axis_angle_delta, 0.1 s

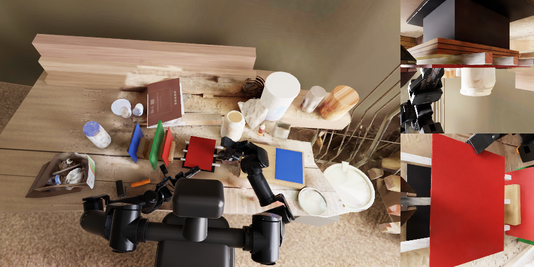R 451 -102 87, 6 64 -77, 100 -9 0, 10. L 362 21 92, 64 -77 0, 0 0 100, 3. Camera -81 -14 1292, 49 2 -87, 7 -100 1

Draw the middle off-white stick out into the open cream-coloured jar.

right position: -0.4 -4.4 -0.1; rotation: 0.89 -0.01 -0.45 0.5; gripper: 0.0
left position: -0.2 0.1 0.0; rotation: -0.07 0.72 0.69 0.7; gripper: 0.0
